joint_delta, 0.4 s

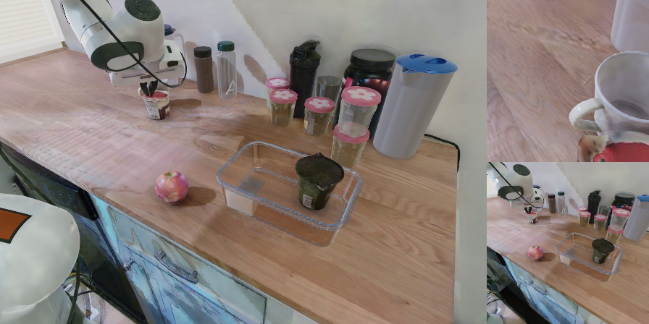R joints 23 11 7 -124 57 164 -33, 582 323 90, 35 51 -79, 83 -56 0, 0. Camera -9 -356 463, 69 39 -61, 49 -87 0

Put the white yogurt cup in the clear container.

R484445490458493473498572
